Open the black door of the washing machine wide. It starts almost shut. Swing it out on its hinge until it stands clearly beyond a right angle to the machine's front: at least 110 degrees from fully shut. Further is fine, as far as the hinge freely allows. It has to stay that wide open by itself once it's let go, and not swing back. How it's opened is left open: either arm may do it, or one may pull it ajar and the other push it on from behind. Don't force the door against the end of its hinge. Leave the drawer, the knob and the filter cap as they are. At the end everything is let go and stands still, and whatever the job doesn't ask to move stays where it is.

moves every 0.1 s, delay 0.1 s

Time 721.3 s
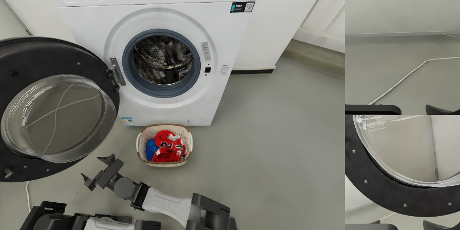C554 R412639290415477548546516588073 L355683246404525510511500599073

R499503500
R499503500
R499503500
R499503500
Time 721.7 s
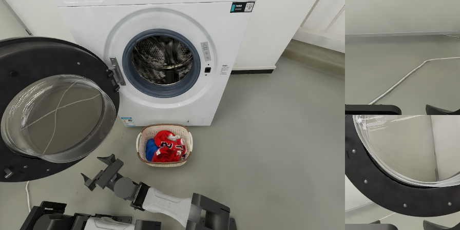C554 R412639290415477548546516588073 L355683246404525510511500599073

R499503500
R499503500
R499503500
R499503500
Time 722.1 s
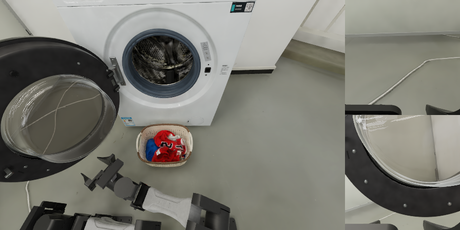C554 R412639290415477548546516588073 L355683246404525510511500599073

R499503500
R499503500
R499503501
R499503501
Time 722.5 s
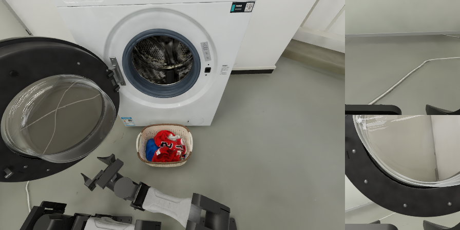C554 R412639290415477548546516588073 L355683246404525510511500599073

R499503501
R499503501
R500502501
R500502501
done
